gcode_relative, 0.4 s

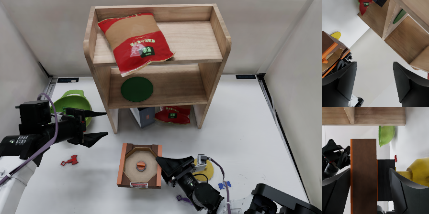R 238 -2 139, 83 56 -3, -2 -1 -100, 61. L 321 189 261, 59 -58 -57, 70 2 71, 62. Camera 0 11 831, 56 -2 -83, -1 -100 2

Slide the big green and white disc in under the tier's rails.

T1 G91 G1 X0.3 Y0.3 Z0.4 A-0.1 B0.0 C0.2 S61.7
T2 G91 G1 X0.0 Y0.0 Z0.0 A0.0 B0.0 C0.0 S62.4
